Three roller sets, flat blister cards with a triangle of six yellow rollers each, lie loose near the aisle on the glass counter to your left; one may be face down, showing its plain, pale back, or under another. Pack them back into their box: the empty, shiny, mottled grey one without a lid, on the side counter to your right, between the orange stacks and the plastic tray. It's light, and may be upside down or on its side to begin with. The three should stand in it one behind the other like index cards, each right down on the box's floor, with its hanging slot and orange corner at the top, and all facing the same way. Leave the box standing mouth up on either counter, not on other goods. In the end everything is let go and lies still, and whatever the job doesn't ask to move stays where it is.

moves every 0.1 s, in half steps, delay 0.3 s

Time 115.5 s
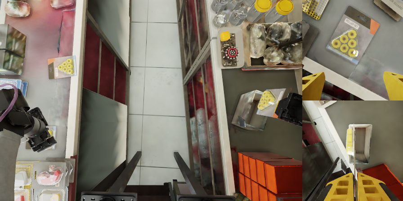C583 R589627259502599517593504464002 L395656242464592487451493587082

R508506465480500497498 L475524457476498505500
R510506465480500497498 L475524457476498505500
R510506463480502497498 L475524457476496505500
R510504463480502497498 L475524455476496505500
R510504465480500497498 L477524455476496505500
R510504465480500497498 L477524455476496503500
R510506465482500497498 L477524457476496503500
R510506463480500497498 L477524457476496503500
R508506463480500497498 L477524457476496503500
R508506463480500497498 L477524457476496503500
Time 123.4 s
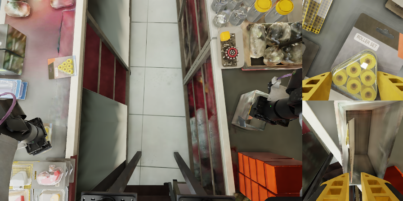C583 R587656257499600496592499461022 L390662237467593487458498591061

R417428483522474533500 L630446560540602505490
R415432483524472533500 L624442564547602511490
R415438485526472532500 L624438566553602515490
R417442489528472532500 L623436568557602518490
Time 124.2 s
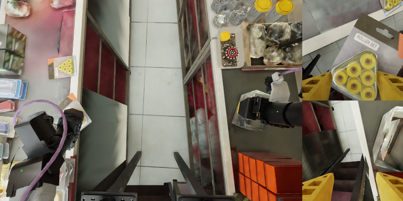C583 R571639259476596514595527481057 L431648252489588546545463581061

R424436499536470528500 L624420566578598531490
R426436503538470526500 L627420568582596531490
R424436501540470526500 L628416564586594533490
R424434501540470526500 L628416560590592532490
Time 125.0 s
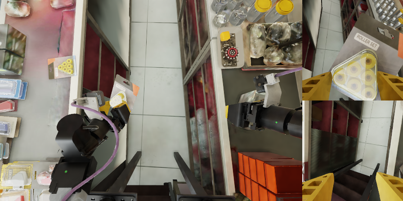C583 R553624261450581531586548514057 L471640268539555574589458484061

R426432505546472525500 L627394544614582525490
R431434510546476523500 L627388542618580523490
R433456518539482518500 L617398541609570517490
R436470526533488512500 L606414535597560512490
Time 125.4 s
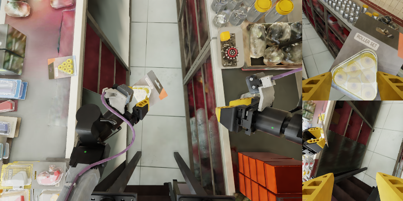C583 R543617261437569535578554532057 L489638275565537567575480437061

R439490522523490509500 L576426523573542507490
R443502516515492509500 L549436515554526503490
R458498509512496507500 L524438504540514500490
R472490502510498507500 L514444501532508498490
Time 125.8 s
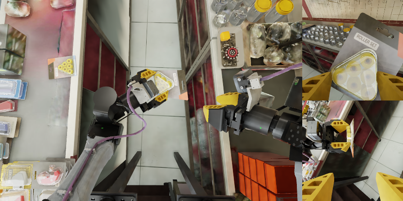C583 R534615264430560537571554546057 L506634282584519551549513414061

R486478501512498505500 L508458500520502499490
R490474501512498505500 L500468500512498499490
R490476499512498505500 L500470500512498499490
R490476499512498505500 L500470500512498499490
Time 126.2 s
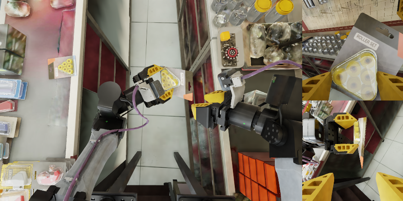C583 R528618265428559536569555547057 L509632283587515546543523412061

R490476499512498505500 L502470500512498499490
R490476497512498505500 L502470500512498499490
R490476497512498505500 L500470500512498499490
R490476495510498505500 L500470500512498499490
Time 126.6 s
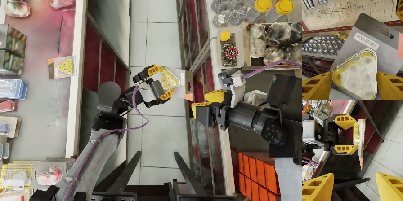C583 R528618265428559536569555547057 L509632283587515546543523412061

R490476495510498505500 L500470500512498499490
R490478495510496503500 L500470500512498499490
R490478495510496503500 L500470500512498499490
R490478495510496505500 L500470500512498499490
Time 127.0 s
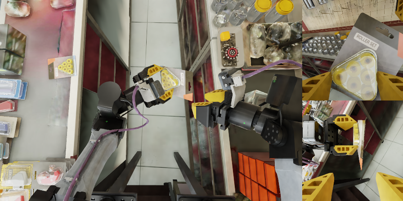C583 R528618266428559537569555547057 L509632283587515546543523412061

R490478495510496505500 L500470500512498499490
R490478495510496505500 L500472500512498499490
R490476495510496503500 L500474500510498499490
R490478495510496503500 L500478500508498500490
R492480495510498503500 L500486500
R492480497510498503500 L500490500
R492482497508498503500 L500490500
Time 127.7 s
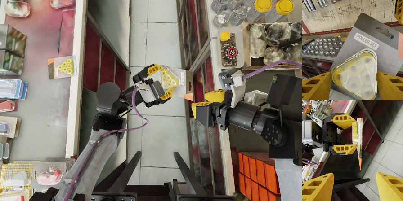C583 R528618265428559537569555547057 L509630283587513547543526413061

R492484499508498503500 L500490500
R492486499508498503500 L502492498
R492486499508498503500 L502494498
R492486497506498504500 L502494498
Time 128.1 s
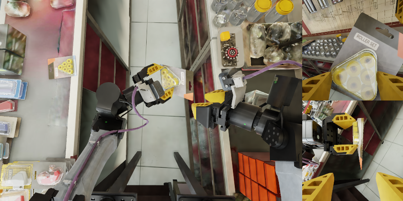C583 R528617265428558537569554548057 L509629284587512547543526414061

R492486497506498504500 L502494498
R492486497506498504500 L500494498
R492486497506498504500 L500494498
R492486497506498504500 L500496498
R492486497506498504500
R494488496506498504500
R496490498506498502500
R498496500 L502496498
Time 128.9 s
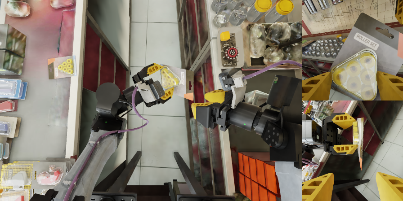C583 R528617265428558538569554549057 L509629284587512547543527414061

hold
hold
hold
hold
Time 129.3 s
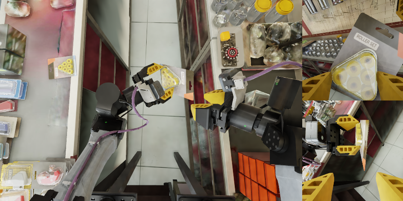C583 R527615265427556538568554550057 L509628284587512548543527414061

hold
R508512526504504496480 L500500500
R515524547507506490480
R510538562507508490489
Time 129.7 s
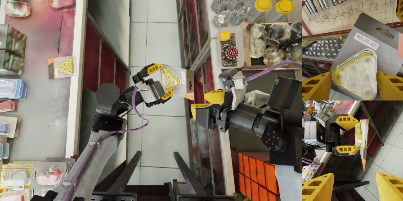C583 R527615265427556538568554550057 L510628284587512548543528414061

R504554566501508490500
R494564559494508492500
R489566547492508493500
R492556533492506493500
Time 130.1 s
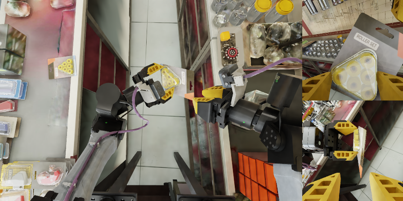C583 R527615269428555542568549553038 L510628284587512548543528414061

R498546524492506495500
R505540522492506495500
R511538517492506495500
R511538515492506493500
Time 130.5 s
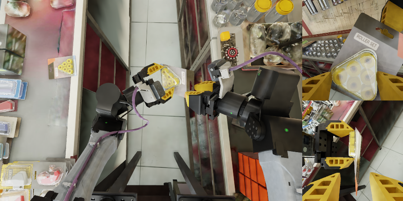C583 R523620273428555541569550553038 L510628284587512548543528414061

R511536515492506493500
R506528502488504499500
R499520488486500503500
R499520490486500503500
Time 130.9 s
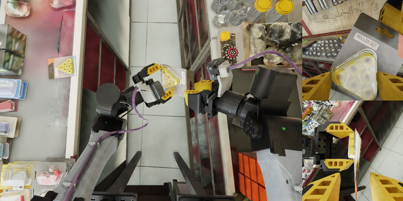C583 R523620274428555542569550553038 L510628284587512548543528414061

R499520490486500503500
R501520492488502501500
R502520494488502501500
R502520494488502501500
R502516496490502501500
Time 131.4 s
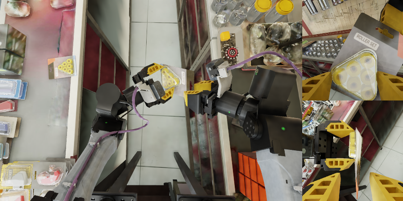C583 R522621273427555541568551553038 L510628284587512548543528414061

R502516496490502501500
R502516496490502501500
R502516496490502501500
R502516496490502501500
R502516496490500501500
R502516496492500499500
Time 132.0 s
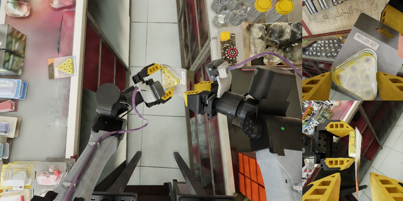C583 R522621273427555541568551552038 L510628284587512548543528414061

R502514500494500498500
R502512502
R502512502
R502510504
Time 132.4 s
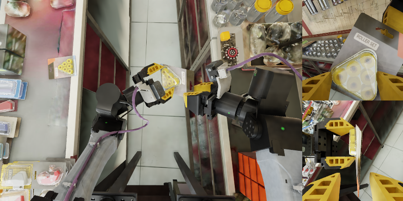C583 R522621272427556539568553551038 L510628284587512548543528414061

R502510504
R502510504
R502510504
R502510504
R502510504
R502510504
R502510504
R502510504
R502510504
R502504502498500500462
R500498500500500500462
R500496500502500500484
R496494496
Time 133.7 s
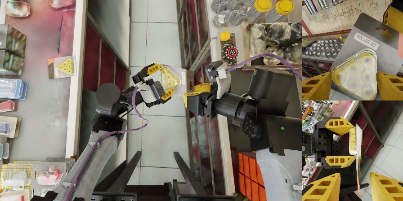C583 R522622272427556539568553550027 L510628284587512548543527414061

R496494496
R496492496
R494494496
R496494496
R496494496
R496492496
R496494496
R496494496
R496494496
R494492496
R496494496
R496494496
R496494496
R496494496
R494494496
R496494496
R496494496
R496492496
R496492498
R496492496
R496492496
R496492496
R496492496
R496492496
R496492498
R496494496
R496494498
R498496498500500500498 L500500500500500500523
R500500500 L500500500500500500523
L498504494498502500516
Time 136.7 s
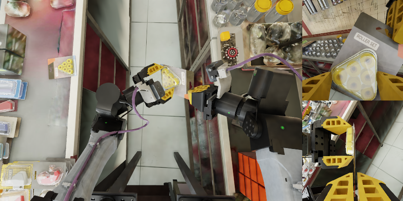C583 R523623272428557539569553549002 L510628283587512547543527414061

R502496502 L493510484494504500500
R504488502504498500498 L476510469490504501500
R508482500506496500498 L461508454486506501500
R538484492501500492498 L427518450470494498500
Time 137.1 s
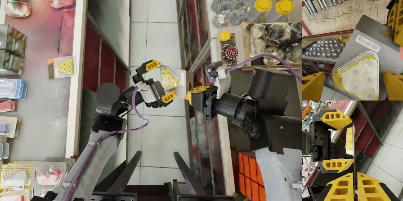C583 R523623272428557539569553549002 L510628284587512547543528414082

R569486486495508482498 L395532456452480495500
R621478476486530465498 L377546486431456492500
R666474468479548449498 L374556510417440487500
R687478452468562440498 L377572522409428484500
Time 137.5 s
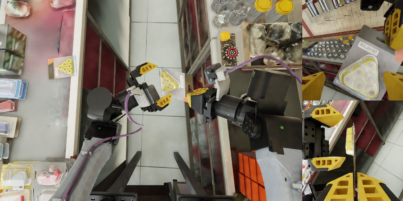C583 R523623270427558536568555549002 L504624280586512549545527415082

R691478438460568436498 L375584524403420482500
R686486430452570437498 L371588526405416482500
R686496428446570439498 L369586524407412484500
R688498426444570441498 L369580520413408485500
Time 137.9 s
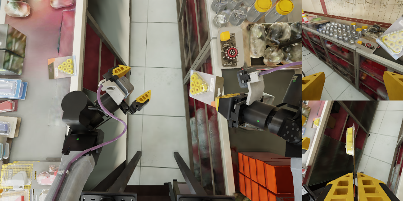C583 R545621266447574542585546526002 L486626282571525566568500427082

R692502426442572443498 L369580514417406485500
R673516441445562453498 L366588510421404487500
R651522452449552461498 L364598508421402489500
R609534473456536475498 L362602505423400491500
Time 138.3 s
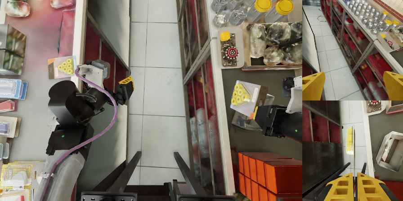C583 R570617257481591537597524490002 L470630289544546577590475464082

R579542489463524486498 L362598501428398495500
R554536493471514490498 L360594497432396500500
R544526491479510491498 L359592491436394506500
R537510486485510489498 L357594483437394512500
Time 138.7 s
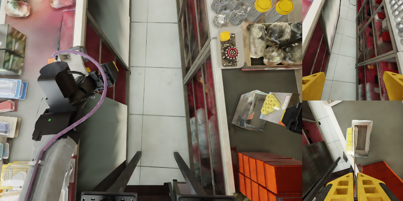C583 R588621254499598520594507467002 L453634297513566574594467513082

R535500486489510487498 L354594475437394518500
R535498488489510487498 L357592485445402521500
R535498488489508487498 L363592493453410525500
R535498488491508489498 L386602497465432520500
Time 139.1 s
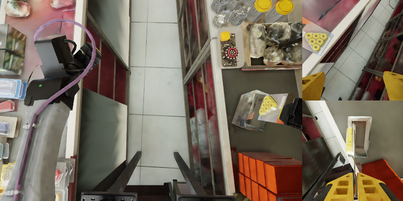C583 R589625255497599513594507465002 L435639305480580557577477559082

R533500486489508489498 L406610498473452514500
R533502486489508489498 L434608472472470508500
R533502486489508489498 L451596459472480504500
R535502488489508489498 L467574454474486502500
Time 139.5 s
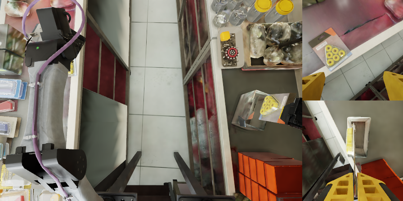C583 R590625255498599513593507465002 L418646315455581538551488585082

R535502488489508487498 L473564456476488501500
R535502488489508487498 L475566457474490502500
R533502486491508487498 L477566457474490502500
R533502488491508489498 L477566457474490502500
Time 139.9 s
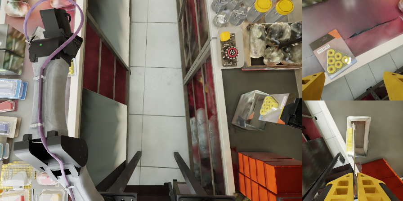C583 R590625255498599513593507465002 L414651316452581533546491588082

R533502488491508489498 L477566459476490501500
R533502488491508489498 L477566459476492500500
R533502488491508487498 L477566459476492500500
R535502486489508487498 L478566461476492500500
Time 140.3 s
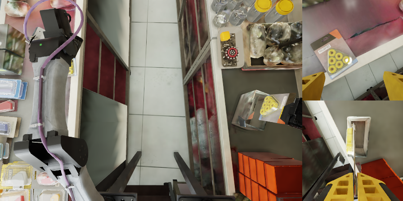C583 R590625255498599513593507465002 L414651315451581533545492589082

R531502488491506489498 L478566461476492500500
R527502490491506491498 L478566461476492500500
R525500490493506490498 L478566461476492500500
R525500490493506490498 L478566461476492500500
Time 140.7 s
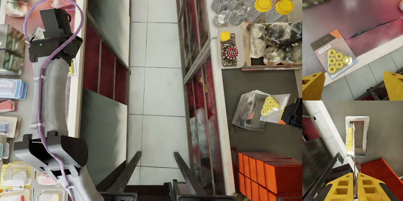C583 R590625255499599512593505464002 L414651315451581533545492589082

R525500490493506490498 L482558463478492499500
R525500490493506490498 L488540471484494501500
R525500490493506490498 L495518482490496501500
R522502493494504492498 L499506490
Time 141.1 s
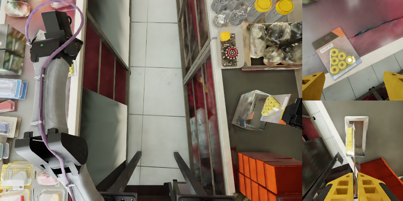C583 R591625255499599512593505464002 L412656313451582528544496590082

R514502495494502494498 L501506492
R506502496 L502502496
hold
hold
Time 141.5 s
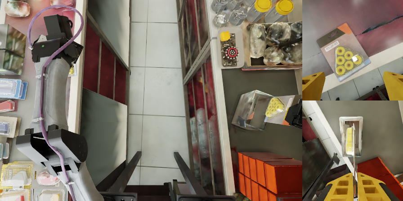C583 R593625254502599510593502462002 L411659310450584523542500591082

hold
hold
hold
hold
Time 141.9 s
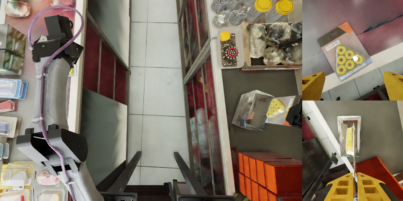C583 R594625253503600509592500462002 L411659310450584522542501591082

hold
hold
hold
hold
R500512508 L497506510506504502500
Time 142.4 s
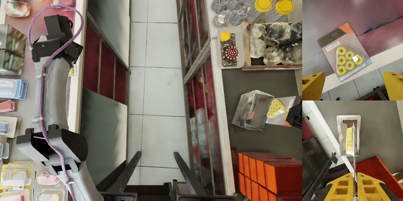C583 R594625253503600508592500462002 L410659310450584522541501591082

R503524514 L493510518510506501500
R503542520500500504498 L489540513508508498500
R506556526498500504498 L485558509506508496500
R506574528496498504498 L480560505504506496500
R508582530494498504498 L478552507506506494500
R506590532498498502498 L485546509506506496500
R504592534502500498498 L494548506502506494500
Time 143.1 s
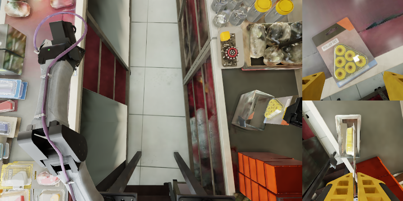C583 R595630254502600506592500461002 L409667309450584521542502591082

R494594526 L500540506500508494500
R487594521506498496498 L502530506500508494500
R485590515504498496498 L502518506502508494500
R485584511502498496498 L502512506504506494500
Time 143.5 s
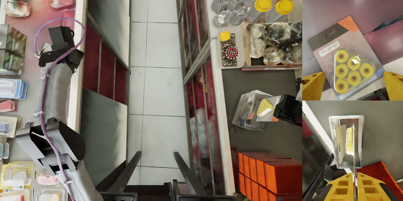C583 R595643257500600502592501461002 L406672309450584522541501591082

R491564513 L502512504502506494467
R493554508 L502512504502506496467
R494540506502498498498 L496510500500502498482
R492530504 L492508499500498502491
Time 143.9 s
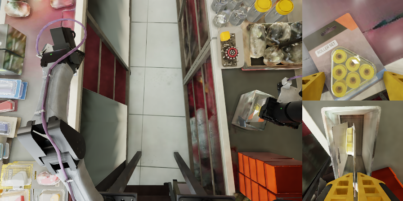C583 R592656256500600500592500461002 L407673310450584522541501591075

R492522504 L492508499500498500491
R492518500 L492508499500498500491
R492516500 L492508499
R492516500 L492508499
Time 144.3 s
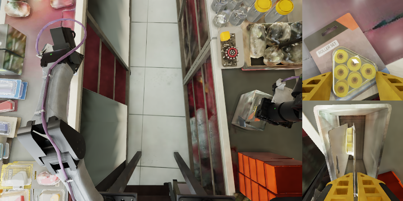C583 R592660257501600500592500461002 L406673310450584522541501591059

R496508496498500500498 L492508499
R500500492496500500498 L492508499
R500502492 L492508499
R500502492 L492508499
R498502494 L492508499
R498502494 L492508499
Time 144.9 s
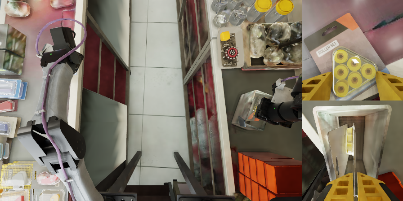C583 R592660257501600500592499461002 L406673310450584522541501591059

R498502494 L492508499
R498502494 L494508498
R498502494 L494508498
R498502494 L494508498
R498502494 L494508498
R498502496 L494508496
L494508496
L496508498
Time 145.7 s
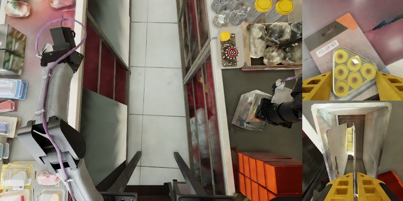C583 R592660257501600500592499461002 L406673310450584522541501591059

L496508498
L496508496
L496508496
L496508498
L496508498
L496508498
L496508498
L496508498
L496508498
L496508498
L496508498
L498506498
L500508498
L502508498
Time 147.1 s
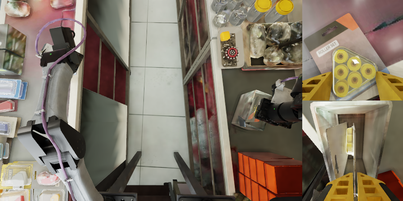C583 R592660256501600499592499461002 L406673310449583522541501591059

L502508498
R500500500500500500514 L503490492496500498490
R500500500500500500511 L505472484492500499490
R496494494498500502508 L505444482490500499490
R489488489494500502500 L507414482492500499490
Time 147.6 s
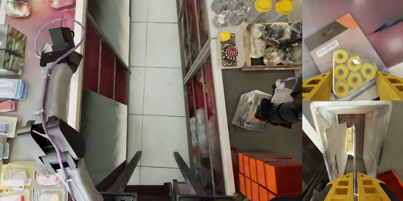C583 R592660256501600499592499461003 L405673310449583522540501591059

R487468487494500502500 L510404493498502500490
R487448491494500502500 L510404507
R494430506502500500500 L512426507504504502490
R497418516508500496500 L514444503
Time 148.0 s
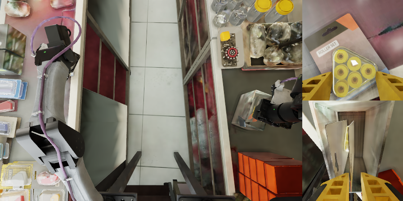C583 R592660255500600497592499461013 L404669308449584518539504592059

R495436514508500496500 L516468493
R493452508506500498500 L516470495
R492466504 L516466499
R494470504506500498500 L514464503504504502490
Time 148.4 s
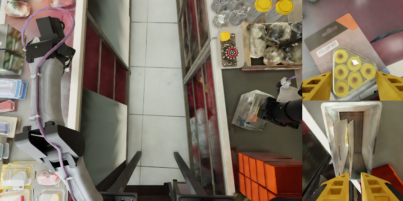C583 R592653256500600497592499461013 L403662310449584520539502592059

R496472506506500498500 L514464503
R497474508508500498500 L514464505506504502490
R497474510508500496500 L514462505506504502490
R497474510508500496500 L514464505506504502490
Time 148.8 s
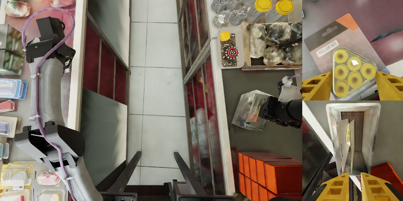C583 R591651256499600496592499462013 L403662310449584519539503592059

R497474510508500496500 L514462505506504502490
R497474510508500498500 L514462505506504502490
R499474510508502498500 L514462505506504502490
R499474510508502496500 L514462505506504502490
R499474510508500496500 L514462505506504502490
R499474508508500498500 L512460507506504502490
R499476508508500498500 L508458507508502501490
R499476508508500498500 L508458507508502501490
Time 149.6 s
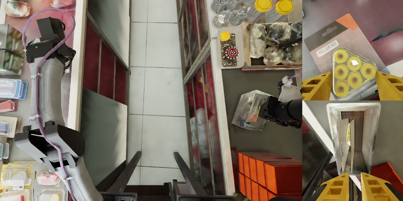C583 R591651256499600496592499462013 L403663309449584518539504592059

R499476508508500498500 L508458507508502501490
R497476508508500498500 L506458508508502501490
R497474508508500498500 L506458508508502501490
R499476508508500498500 L508458507508502501490
R499476508508500498500 L506458508508502501490
R499476508508500498500 L508458507508502501490
R497476508508500498500 L506458508508502501490
R499476508508500498500 L506458508508502501490
R499476508508500498500 L508458507508502501490
R497476508508500498500 L506458508508502501490
R497478508506500498500 L506458508508502501490
R497478508506500498500 L506458508508502501490
R496478506506500498500 L506458508508502501490
R496480504506500498500 L506458508508502501490
R496482504506500498500 L506460508508502501490
R496482504506500498500 L506468506506502502490
